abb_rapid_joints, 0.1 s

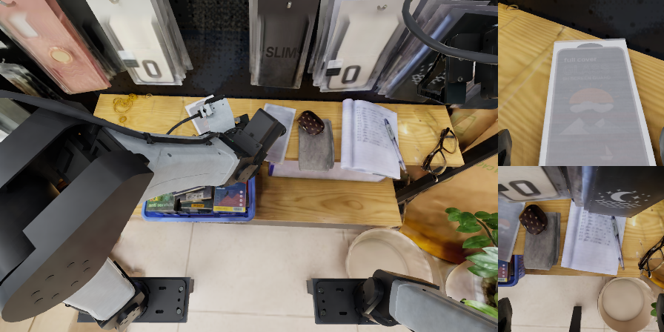R joints -13 77 99 -85 -7 -12, 273 -272 753, 46 2 -89, 2 -100 -1, 98. L joints -41 108 52 -7 -53 -56, 365 90 492, 73 42 -54, 48 -87 -3, 98. Camera 53 3 1000, 40 1 -92, 1 -100 0
T_ROB_R: MoveAbsJ [-12.8,77.2,98.6,-84.8,-6.6,-11.9], vmax, fine, tool0;
T_ROB_R: g_MoveTo 98.1;
T_ROB_L: MoveAbsJ [-41.3,107.9,52.1,-7.5,-53.1,-55.6], vmax, fine, tool0;
T_ROB_L: g_MoveTo 97.9;

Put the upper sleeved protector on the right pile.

T_ROB_R: g_MoveTo 98.2;
T_ROB_L: MoveAbsJ [-41.3,106.9,52.5,-6.4,-53.0,-54.7], vmax, fine, tool0;
T_ROB_L: g_MoveTo 98.2;
